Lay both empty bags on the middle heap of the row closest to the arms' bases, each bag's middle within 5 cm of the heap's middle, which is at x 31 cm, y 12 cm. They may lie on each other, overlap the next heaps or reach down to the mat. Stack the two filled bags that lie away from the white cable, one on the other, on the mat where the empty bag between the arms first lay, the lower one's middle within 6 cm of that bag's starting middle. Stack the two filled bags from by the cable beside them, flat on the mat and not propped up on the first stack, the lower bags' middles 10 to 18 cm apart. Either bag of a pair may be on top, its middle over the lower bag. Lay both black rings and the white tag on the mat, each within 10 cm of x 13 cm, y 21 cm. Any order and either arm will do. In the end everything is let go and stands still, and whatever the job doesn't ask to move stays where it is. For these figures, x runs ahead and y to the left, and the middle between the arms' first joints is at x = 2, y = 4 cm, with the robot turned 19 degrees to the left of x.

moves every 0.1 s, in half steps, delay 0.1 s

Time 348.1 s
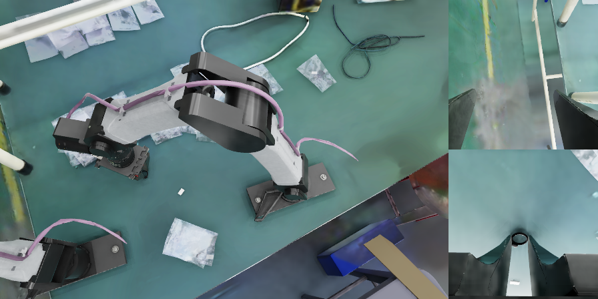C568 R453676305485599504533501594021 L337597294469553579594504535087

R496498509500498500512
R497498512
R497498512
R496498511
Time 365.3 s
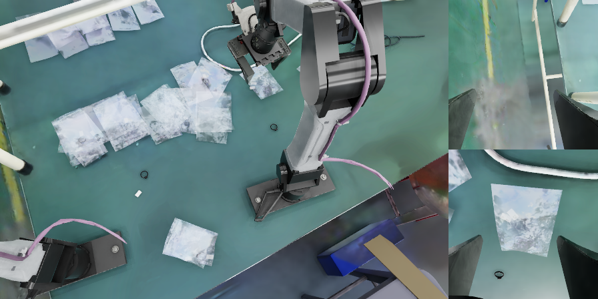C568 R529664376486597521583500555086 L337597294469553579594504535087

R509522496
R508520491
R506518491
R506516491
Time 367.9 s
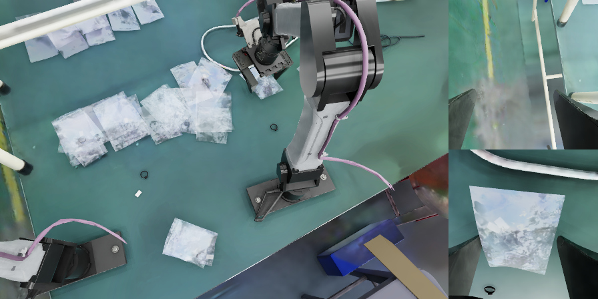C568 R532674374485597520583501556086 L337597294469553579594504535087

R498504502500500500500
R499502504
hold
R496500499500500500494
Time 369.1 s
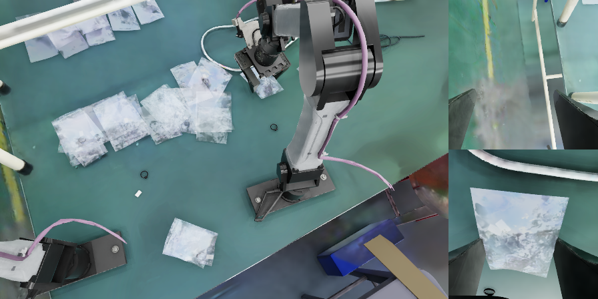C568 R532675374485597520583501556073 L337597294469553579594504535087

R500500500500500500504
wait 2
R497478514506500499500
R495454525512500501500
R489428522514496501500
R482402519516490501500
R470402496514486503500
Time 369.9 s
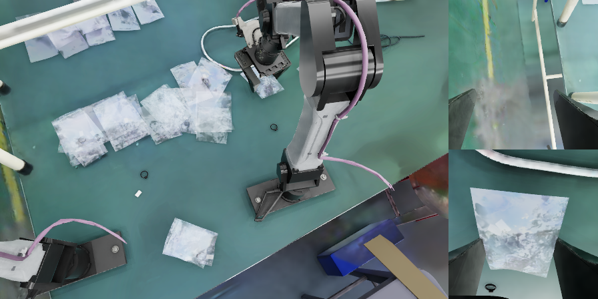C568 R532672373486597518583502556073 L337597294469553579594504535087

R462414475510484502500
R457438454506482501500
R454454447504482501500
R454468437504484501500
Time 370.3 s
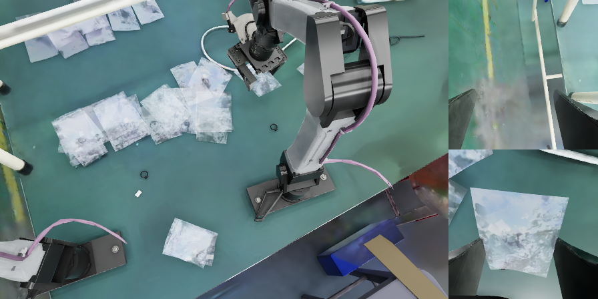C568 R527662368484597518577501563073 L337597294469553579594504535087

R454482427500486500500
R455486425502486500500
R454486429504488499500
R454484429504488499500
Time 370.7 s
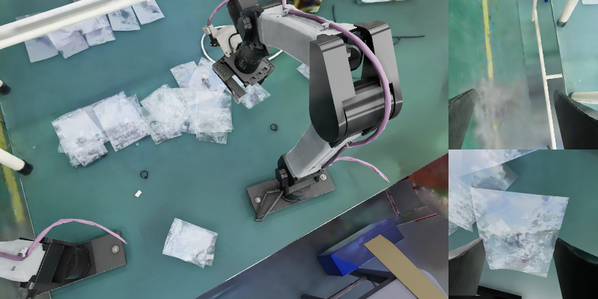C568 R518661356481597515570503572073 L337597294469553579594504535087

R456484431504490501500
R458486430502490500500
R458488430502490498500
R456488429504490499500
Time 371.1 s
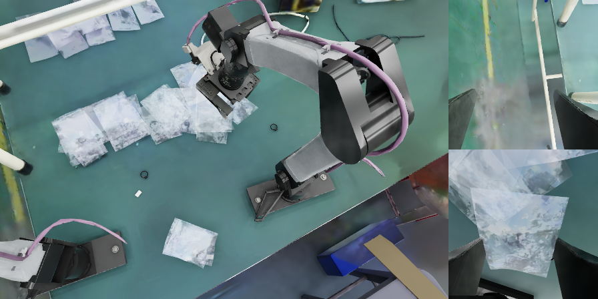C568 R509661345480597513562503579073 L337597294469553579594504535087

R458490430504492501500
R462488430504492501500
R464488431504492501500
R466490429504492501500
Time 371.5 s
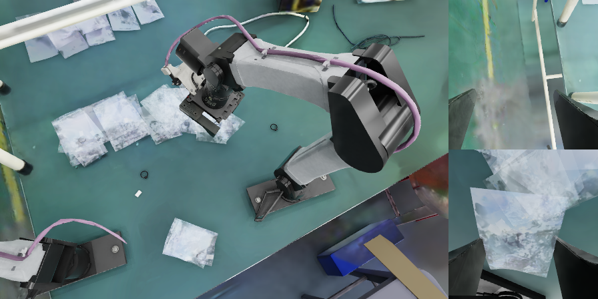C568 R500660332479597510553503585073 L337597294469553579594504535087

R469490426504492501500
R473490425504494501500
R478488424504494501500
R484490425504494501500
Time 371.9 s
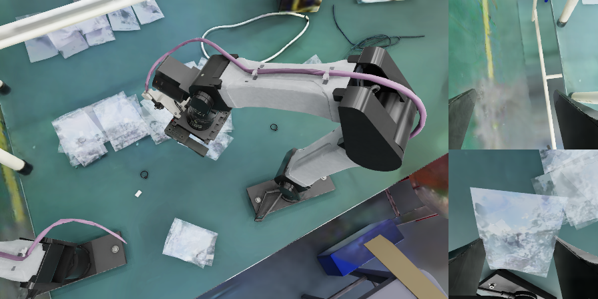C568 R494660319478597508545502590073 L337597294469553579594504535087

R485490425504494501500
R488494424504494501500
R488498424503494503500
R490512434503494503500
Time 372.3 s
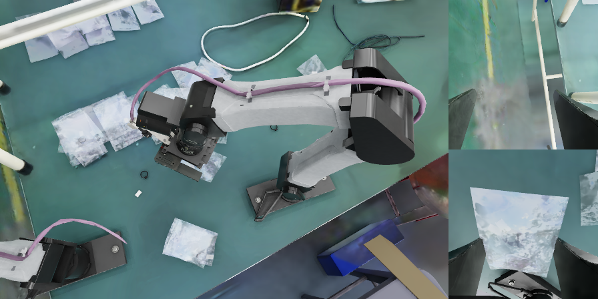C568 R490661305478597506536502593073 L337597294469553579594504535087

R491524447503496503500
R495522468
R501528484
R501528494504504499500
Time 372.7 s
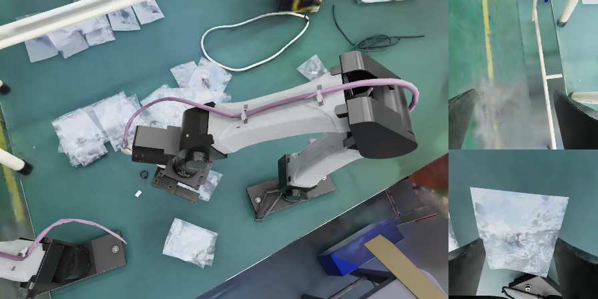C568 R488664296476597505531503595073 L337597294469553579594504535087

R502530498
R504520499
R504516501
R502514502
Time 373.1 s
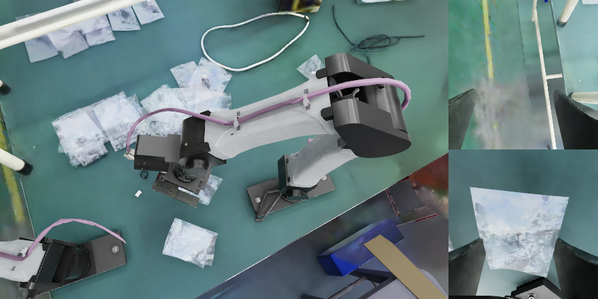C568 R488669295477597505532502595073 L337597294469553579594504535087

R501516504
R503516503
R502516502
R502516502
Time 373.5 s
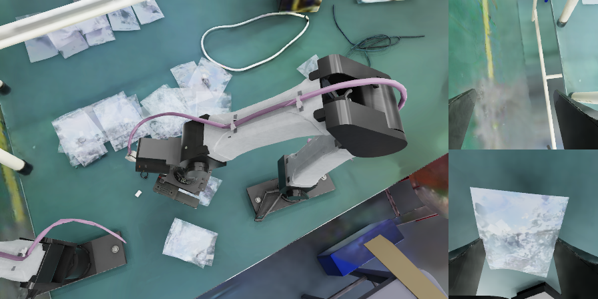C568 R488671295477597505532503595073 L337597294469553579594504535087

R503510503
R503504503
hold
hold
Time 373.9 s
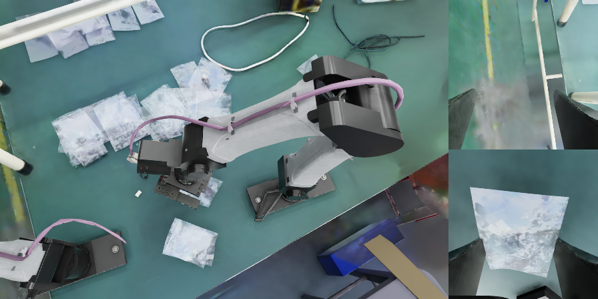C568 R488673295477597505533502595073 L337597294469553579594504535087

hold
hold
R499498504504502501514
R499500504502502500514
R500498502502500502510
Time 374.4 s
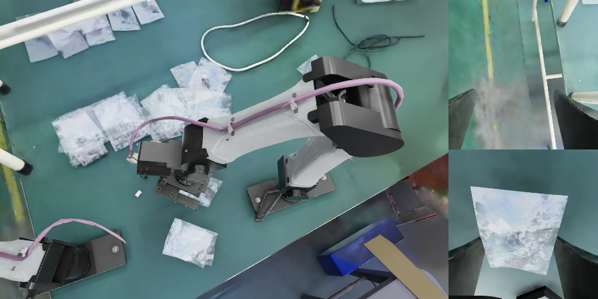C568 R488673295477597507533501594081 L337597294469553579594504535087

hold
hold
hold
hold
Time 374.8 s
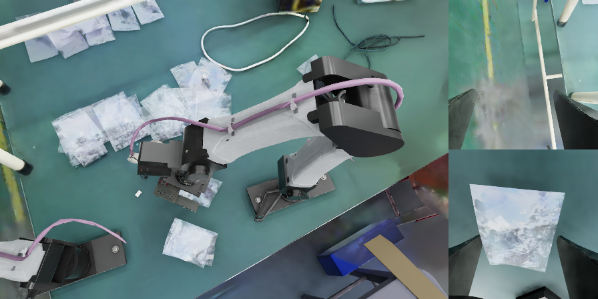C568 R489673296477597507533500594086 L337597294469553579594504535087

hold
hold
hold
hold
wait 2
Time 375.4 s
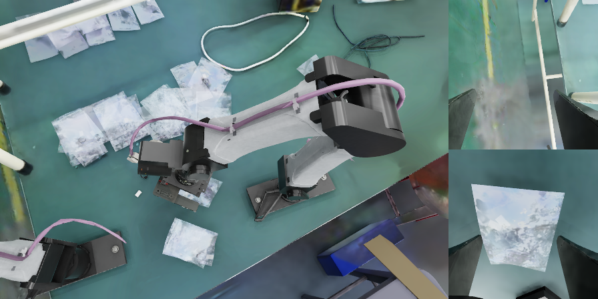C568 R488673296477597507533501594086 L337597294469553579594504535087

R486476499499500506500
R469452500499500514500
R475434513499504512500
R482424527500508510500
R504438548500510502500
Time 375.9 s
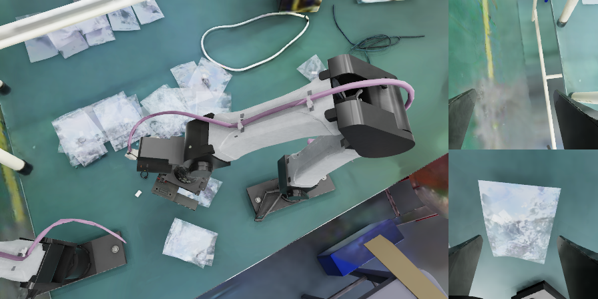C568 R488668296474596508534502594086 L337597294469553579594504535087

R521454564500512498500
R526470571499510496500
R524478571498508500500
R519482572498506502500
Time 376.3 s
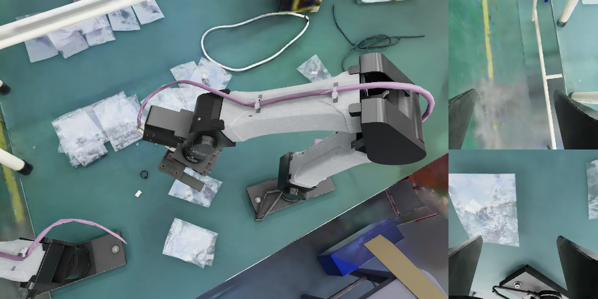C568 R493662306478597511543500590086 L337597294469553579594504535087

R521484574498504502500
R525490575496504499500
R525490575496504501500
R525490575496504501500
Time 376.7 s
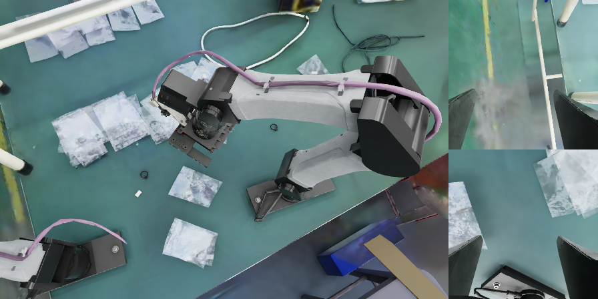C568 R498662319479597513550499586086 L337597294469553579594504535087

R525490575498502502500
R529490576498502502500
R531490574498502502500
R536490571497504503500
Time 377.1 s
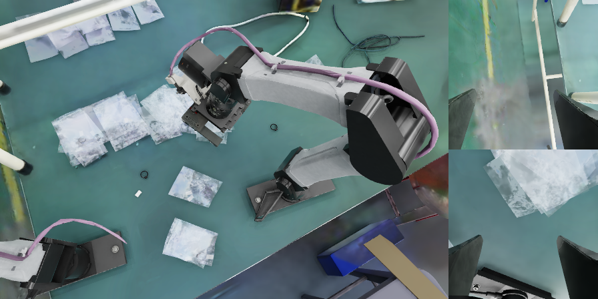C568 R505661331481597515557499582086 L337597294469553579594504535087

R541490568497504503500
R547492565497504503500
R550492562497504503500
R553492558497502503500
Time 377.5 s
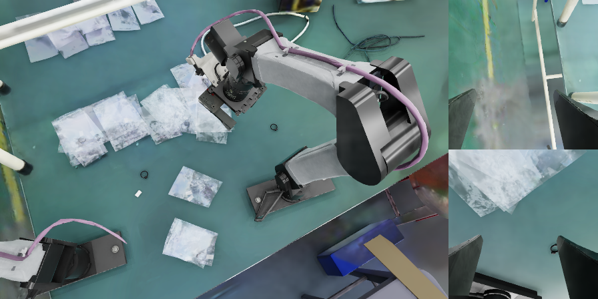C568 R515661341482597516563499577086 L337597294469553579594504535087

R556492555497502503500
R558492555497504505500
R558492555497504505500
R560492556497504505500
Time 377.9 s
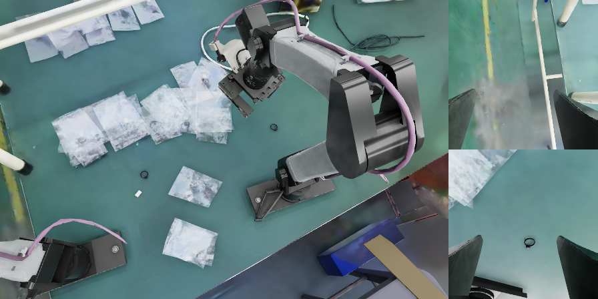C568 R526661349483597517569499572086 L337597294469553579594504535087

R560492556499504506500
R560492556499504504500
R560494556499504504500
R561494558499504506500
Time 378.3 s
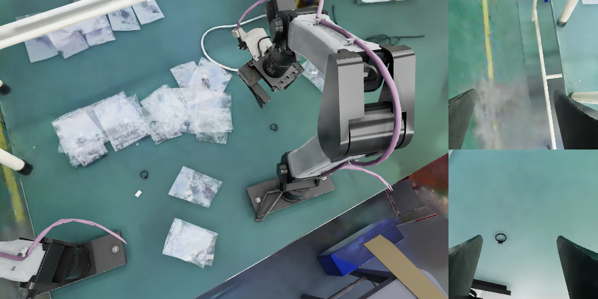C568 R537661357485597518574499567086 L337597294469553579594504535087

R565494557499506506500
R565494557499506506500
R563496557499506506500
R563496557499506506500
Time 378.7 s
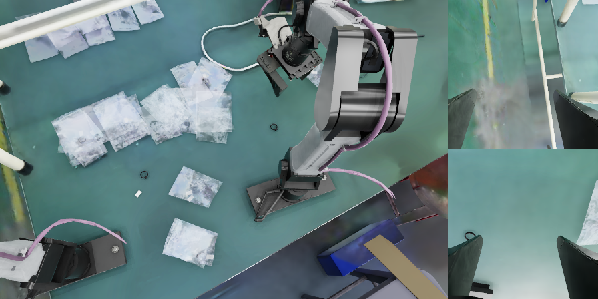C568 R549661365486597518578499562086 L337597294469553579594504535087

R565498557501508506500
R567498558501508506500
R566500555501508506500
R544500540499504506500
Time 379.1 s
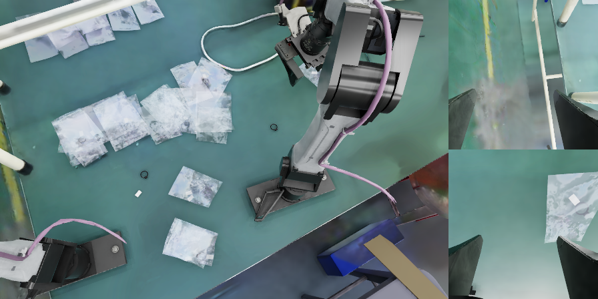C568 R560661373488597520582499557086 L337597294469553579594504535087

R538504535499500506500
R536506534501498506500
R539510535501500506500
R532508530501500506500
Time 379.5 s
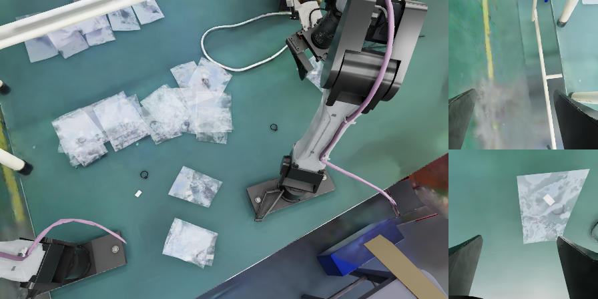C568 R567661378488597520584499555086 L337597294469553579594504535087

R523512525500498508500
R516516520500498508500
R513520517498498508500
R511520517501498506500
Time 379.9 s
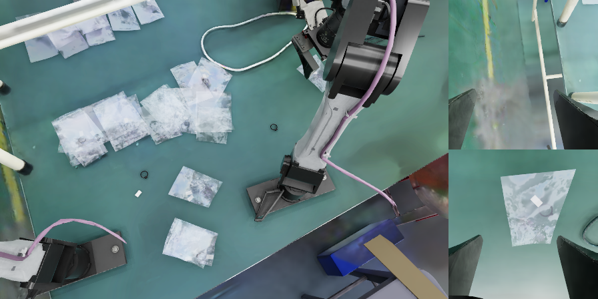C568 R570663379487597519584500555086 L337597294469553579594504535087

R512520521503498505500
R512520519503500507500
R512522513499500506500
R509520508498500508500
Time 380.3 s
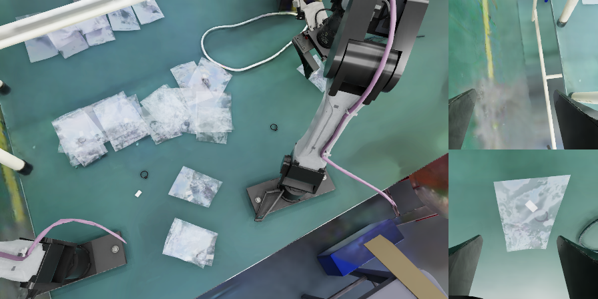C568 R571665381488597520583499555086 L337597294469553579594504535087

R506514510499500506500
R506510510501500506500
R506510510501500506500
R507510508499500506500
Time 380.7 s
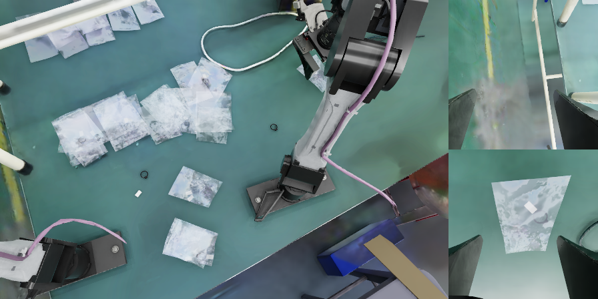C568 R571666381488597520583499555086 L337597294469553579594504535087

R505510507499500506500
R504506509
R502500509
R501496506
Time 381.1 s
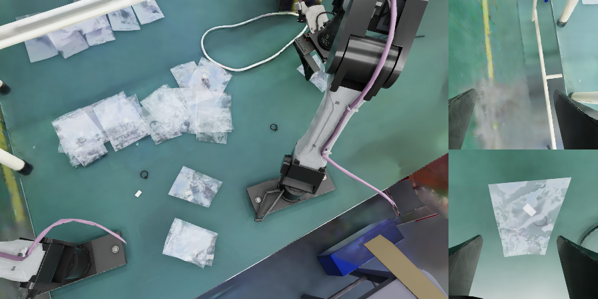C568 R572667382486597519583502555086 L337597294469553579594504535087

hold
hold
hold
hold
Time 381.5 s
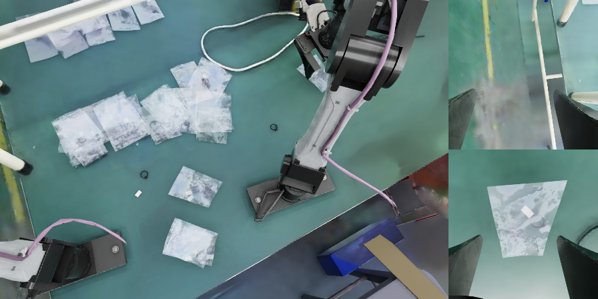C568 R572667382485597520583502555086 L337597294469553579594504535087

R507510495
R516518491
R514522493
R508524493
R496530491
R493534486
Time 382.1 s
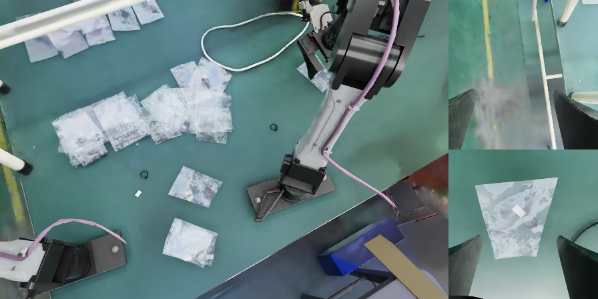C568 R575668383486597521584500555086 L337597294469553579594504535087

R492534482493500503500
R490534479493500503500
R490534481493500503500
R490534481493500503500
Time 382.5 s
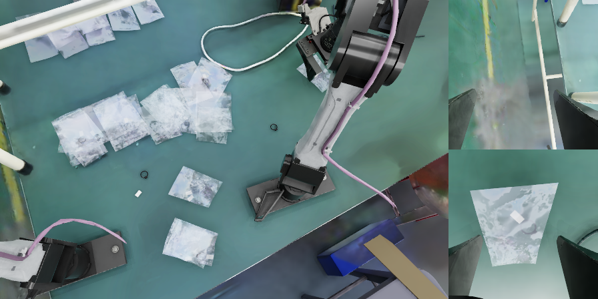C568 R575671383486597521584500555086 L337597294469553579594504535087

R490530481493500503500
R491524484
R490518488498500502500
R492518488
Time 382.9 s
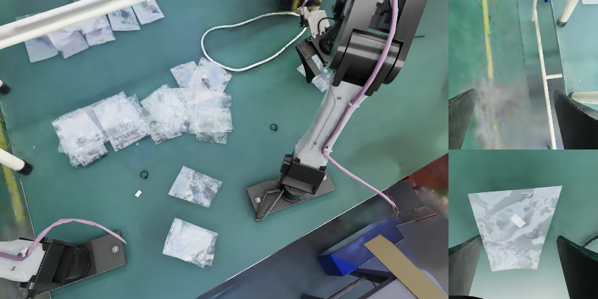C568 R575673383485597521584501555086 L337597294469553579594504535087

R491516486
R490516481496500501494
R490516481496500501494
R491514484496500501488
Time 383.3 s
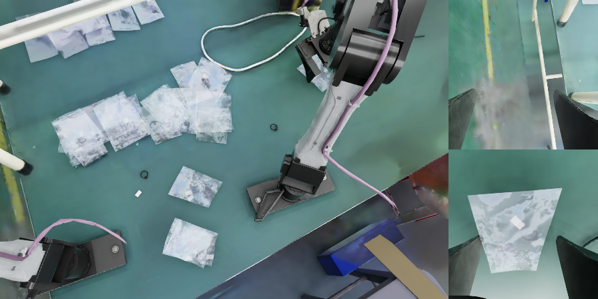C568 R575674383485597521584501555082 L337597294469553579594504535087

R494508489496500501488
R497502495498500500488
R497502495500500500488
R499502496500500500488
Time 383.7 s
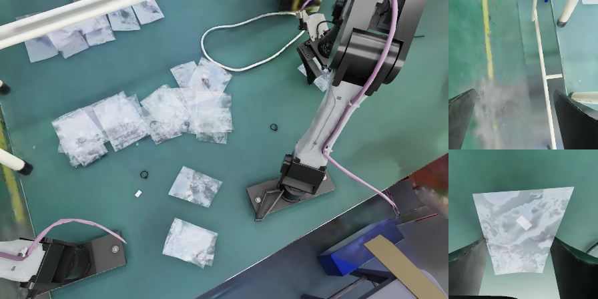C568 R574675382485597520584502555068 L337597294469553579594504535087

R499502496498502500488
R499502496498500500494
R499502496498500500494
R499502496498500500494
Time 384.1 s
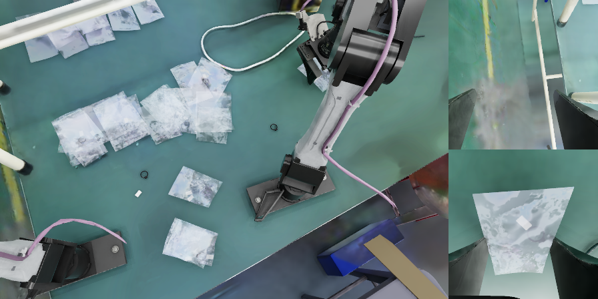C568 R574675382485597520584501555067 L337597294469553579594504535087

R499502496498500500504
R499502496
R499502496
R499502496
R499502496
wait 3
R504478509505500497500
R507454522511500496500
R502428521511496496500
R493404521513494495500
R480400518518490494500
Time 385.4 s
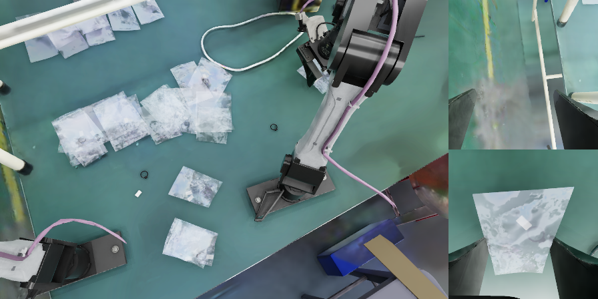C568 R573674379484597516583505555067 L337597294469553579594504535087

R467404511519488496500
R452426496515486497500
R445448482509488498500
R435466470506488499500
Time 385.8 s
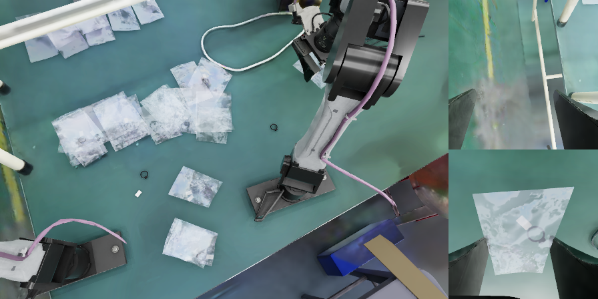C568 R566664376484597517580503560067 L337597294469553579594504535087

R433472467506488499500
R433472471510490500500
R432472473510490500500
R432472473510490500500
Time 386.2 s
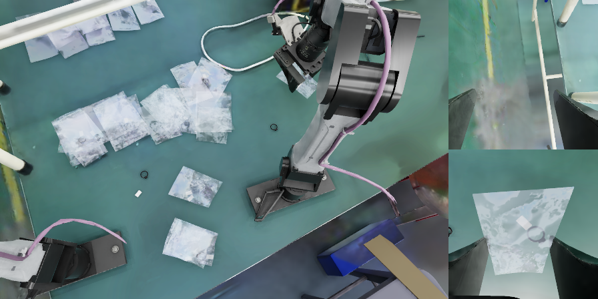C568 R554663367482598512574505567067 L337597294469553579594504535087

R431474477513490499500
R429474477512490501500
R429476477512492501500
R429476478512492501500
